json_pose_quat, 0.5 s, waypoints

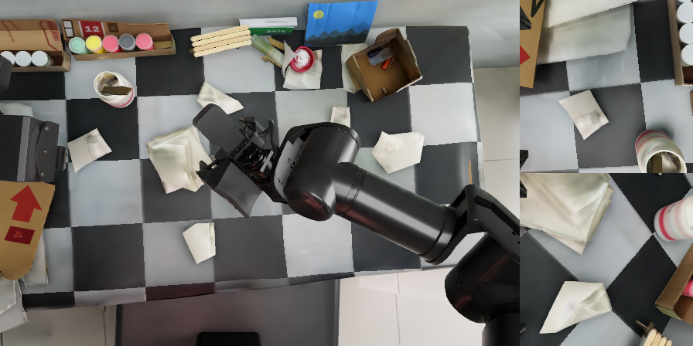R 380 -16 40, 37 35 -86, 67 -74 -1, 105. L 375 301 135, 0 0 -100, -18 -98 0, 105. Camera 301 -29 872, 1 -7 -100, -10 -99 7
{"right": {"position": [0.380, -0.016, 0.040], "rotation": [0.100, -0.901, -0.345, -0.244], "gripper": 0.105}, "left": {"position": [0.375, 0.301, 0.135], "rotation": [0.000, 0.996, -0.092, 0.000], "gripper": 0.105}}

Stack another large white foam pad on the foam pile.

{"right": {"position": [0.369, -0.121, 0.039], "rotation": [0.108, -0.857, -0.460, -0.203]}}
